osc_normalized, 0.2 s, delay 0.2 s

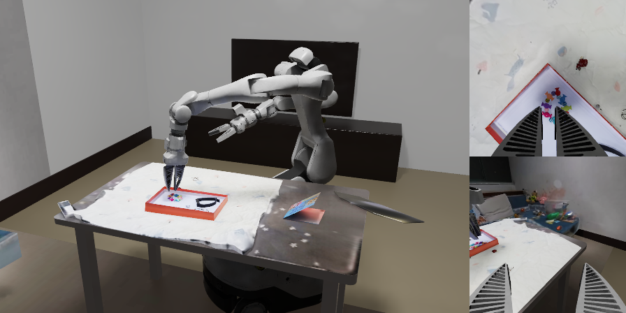R 354 -244 157, 93 4 -37, 3 -100 -1, 119. L 653 103 62, 14 -3 -99, -98 -15 -13, 21. Camera 955 1754 808, -32 -88 -34, -94 34 0

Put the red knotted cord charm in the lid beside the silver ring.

[0.000, 0.000, 0.000, 0.000, 0.000, 0.000, -0.99, -0.082, -0.157, 0.005, 0.030, 0.027, -0.195, 0.39]
